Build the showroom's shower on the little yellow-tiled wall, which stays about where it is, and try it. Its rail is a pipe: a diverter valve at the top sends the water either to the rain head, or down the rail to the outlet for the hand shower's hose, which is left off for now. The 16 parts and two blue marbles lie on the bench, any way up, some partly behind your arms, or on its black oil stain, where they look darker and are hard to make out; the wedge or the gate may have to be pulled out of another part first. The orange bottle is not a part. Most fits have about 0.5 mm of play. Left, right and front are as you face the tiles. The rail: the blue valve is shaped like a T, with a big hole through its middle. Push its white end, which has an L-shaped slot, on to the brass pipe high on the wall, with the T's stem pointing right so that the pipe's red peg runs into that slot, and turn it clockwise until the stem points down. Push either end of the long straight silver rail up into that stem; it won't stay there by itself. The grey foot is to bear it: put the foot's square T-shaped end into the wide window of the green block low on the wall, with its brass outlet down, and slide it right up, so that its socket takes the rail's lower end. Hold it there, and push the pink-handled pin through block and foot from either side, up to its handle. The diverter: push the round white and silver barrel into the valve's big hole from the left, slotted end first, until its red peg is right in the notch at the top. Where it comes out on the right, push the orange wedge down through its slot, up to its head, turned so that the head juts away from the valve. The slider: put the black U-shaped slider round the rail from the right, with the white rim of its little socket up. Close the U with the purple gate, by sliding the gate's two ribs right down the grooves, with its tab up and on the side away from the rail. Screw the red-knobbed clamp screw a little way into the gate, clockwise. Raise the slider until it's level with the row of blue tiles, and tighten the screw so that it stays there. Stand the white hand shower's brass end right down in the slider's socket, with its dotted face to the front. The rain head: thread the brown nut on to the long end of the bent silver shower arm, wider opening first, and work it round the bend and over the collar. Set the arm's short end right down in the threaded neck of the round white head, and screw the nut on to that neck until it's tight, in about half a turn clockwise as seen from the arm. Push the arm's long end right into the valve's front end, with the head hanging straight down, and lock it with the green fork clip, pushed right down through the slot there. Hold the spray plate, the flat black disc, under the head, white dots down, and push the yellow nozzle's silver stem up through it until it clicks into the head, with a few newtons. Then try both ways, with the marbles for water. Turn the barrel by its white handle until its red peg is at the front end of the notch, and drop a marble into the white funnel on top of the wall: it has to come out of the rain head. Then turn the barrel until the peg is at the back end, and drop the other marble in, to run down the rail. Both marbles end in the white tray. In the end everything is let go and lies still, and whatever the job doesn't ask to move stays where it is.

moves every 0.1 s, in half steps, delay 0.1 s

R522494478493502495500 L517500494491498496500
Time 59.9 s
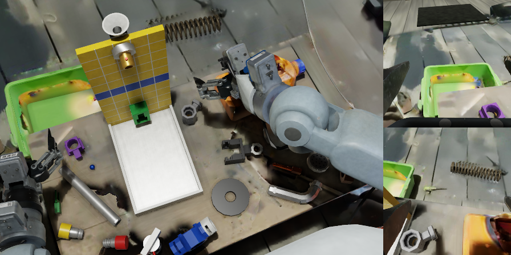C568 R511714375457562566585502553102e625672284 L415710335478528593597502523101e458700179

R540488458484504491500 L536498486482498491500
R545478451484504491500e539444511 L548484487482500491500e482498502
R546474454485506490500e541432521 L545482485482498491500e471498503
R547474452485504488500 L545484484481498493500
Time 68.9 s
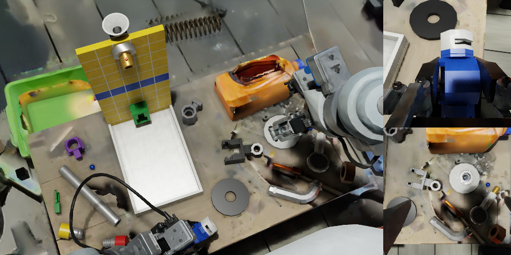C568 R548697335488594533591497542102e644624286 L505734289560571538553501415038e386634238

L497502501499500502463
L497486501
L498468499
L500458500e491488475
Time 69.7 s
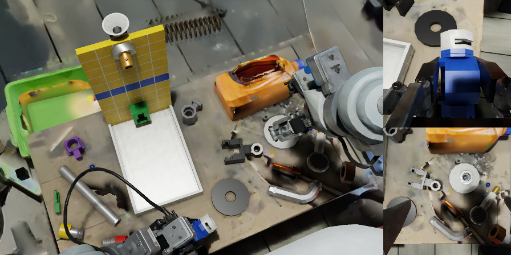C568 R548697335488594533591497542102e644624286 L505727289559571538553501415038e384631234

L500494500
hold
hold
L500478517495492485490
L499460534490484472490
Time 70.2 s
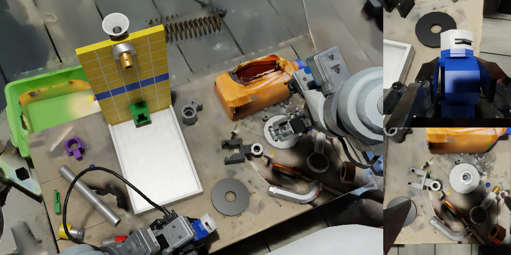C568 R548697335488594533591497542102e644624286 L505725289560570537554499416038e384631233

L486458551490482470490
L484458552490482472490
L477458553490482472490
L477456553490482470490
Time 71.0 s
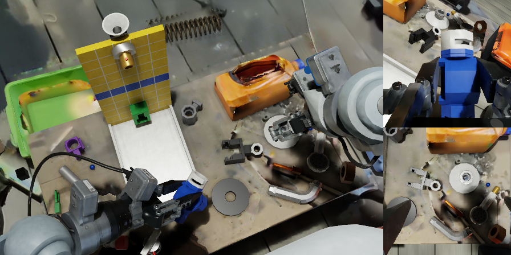C568 R548697335488594533591497542102e644624286 L500707306578546543562458434038e381630222

L467464551490482470490
L466466549490484470490
L466464549491484468490
L466466549491482468490
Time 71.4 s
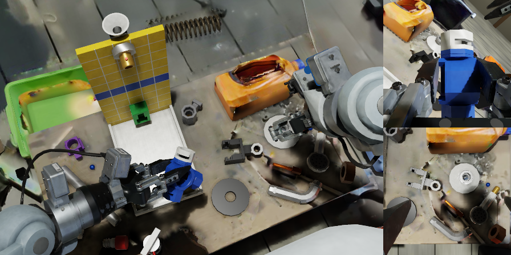C568 R548697335488594533591497542102e644624286 L495698315582530549556439445038e381632219

L466466547490482470490
L465466544488484470490
L465464544491484468490
L467466545491484468490e505524493
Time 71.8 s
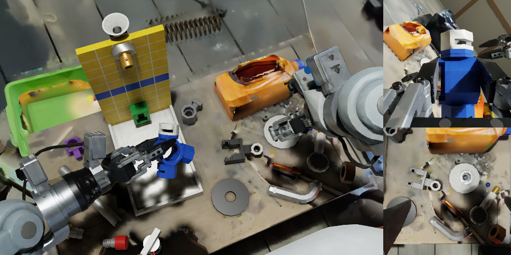C568 R548697335488594533591497542102e644624286 L489690325580515557546422457038e382634218

L470466544491486468490e506528496
L470464544491486468490
L470466544491484468490
L470466542492486467490
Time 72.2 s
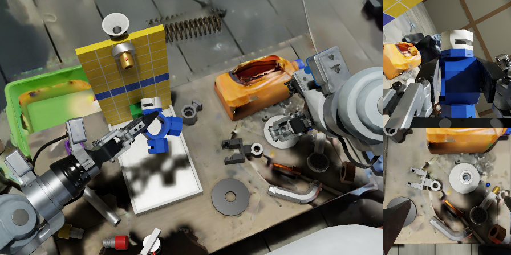C568 R548697335488594533591497542102e644624286 L482682334575501566530411467038e382638218

L474470539493488469490
L473474536491488473490
L482480523495492481490
L490486515498496488490
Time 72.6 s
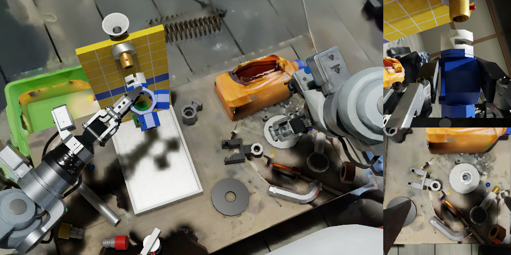C568 R548697335488594533591497542102e644624286 L477676341568489573513404474038e383641219

L497496507498498495490
hold
hold
hold
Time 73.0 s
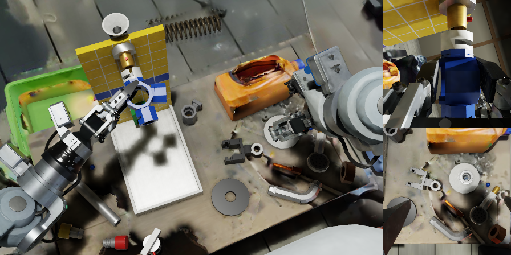C568 R548697335488594533591497542102e644624286 L476674342566488574510404475038e383642219

hold
L499498504
L496494509
L496494509
L494496509
L494498509
L494498509
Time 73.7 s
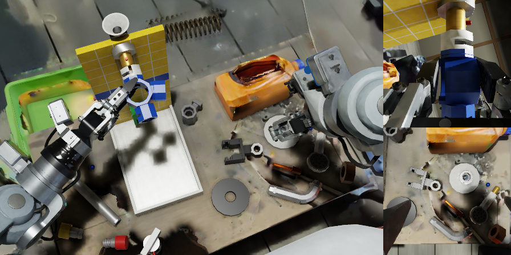C568 R548697335488594533591497542102e644624286 L476674344567488574509403476038e383642220

L496498509
L498498510
L497498507
L498498506
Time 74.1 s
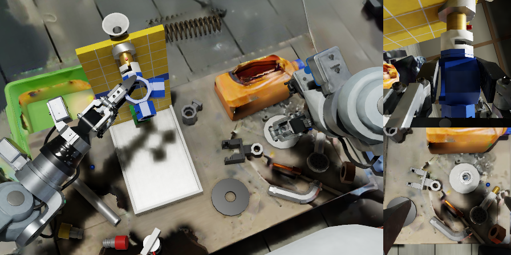C568 R548697335488594533591497542102e644624286 L475674345567488574509403476038e384642221

L499498504
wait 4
L496498509
L495496513
L494496515
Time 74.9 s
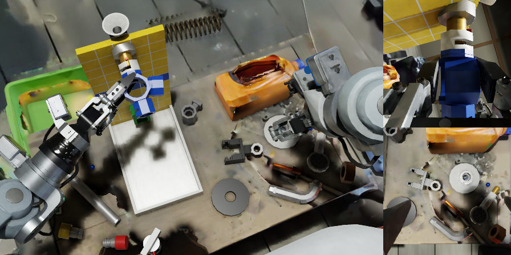C568 R548697335488594533591497542102e644624286 L475673346567488574509403476038e384642221

L495496513
L494496515
L496498511
L497498507
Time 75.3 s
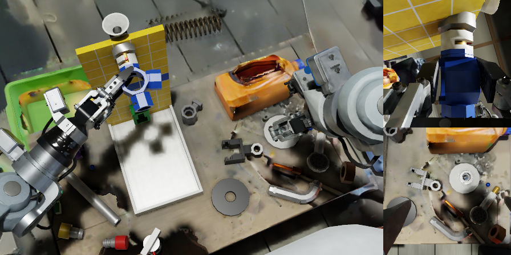C568 R548697335488594533591497542102e644624286 L474672348567488574509404475038e384642223

L498500506
L499500504
hold
hold
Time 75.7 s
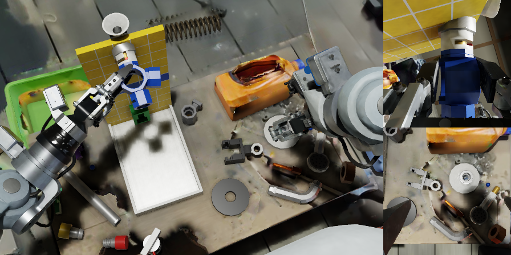C568 R548697335488594533591497542102e644624286 L473672349567488574509404475038e384641223

hold
L499500502496496516490
L499502502490492530490
L499500502488490536490
L498500499489490534490
L498500499489488534490
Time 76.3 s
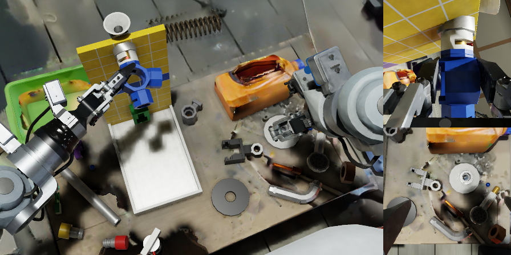C568 R548697335488594533591497542102e644624286 L474672350564506577530406483038e382636220

L498500499488488536490
L498500499488490536490
L498500499489490534490e498486506
L498500499489490534490e500490515
